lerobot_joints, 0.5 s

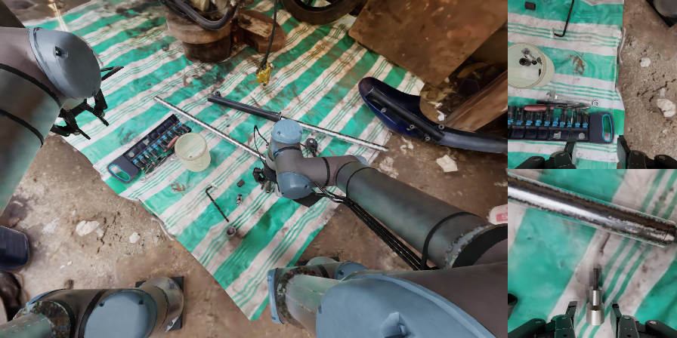R joints 89 -90 137 -130 -88 -158, 333 -122 33, -13 5 -99, -38 -92 0, 38. L joints 84 -99 102 -93 -90 -53, 436 350 308, -1 0 -100, -75 66 1, 48. Camera 82 11 766, 41 -11 -91, -11 -99 7
{"right_j1.pos": 88.6, "right_j2.pos": -89.8, "right_j3.pos": 137.3, "right_j4.pos": -130.0, "right_j5.pos": -87.5, "right_j6.pos": -158.2, "right_grip.pos": 43, "left_j1.pos": 84.3, "left_j2.pos": -98.7, "left_j3.pos": 102.3, "left_j4.pos": -92.9, "left_j5.pos": -90.3, "left_j6.pos": -53.4, "left_grip.pos": 55}

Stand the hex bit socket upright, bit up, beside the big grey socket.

{"right_j1.pos": 84.7, "right_j2.pos": -78.9, "right_j3.pos": 123.8, "right_j4.pos": -106.3, "right_j5.pos": -82.9, "right_j6.pos": -164.4, "right_grip.pos": 43, "left_j1.pos": 84.3, "left_j2.pos": -98.7, "left_j3.pos": 102.3, "left_j4.pos": -92.9, "left_j5.pos": -90.3, "left_j6.pos": -53.4, "left_grip.pos": 55}
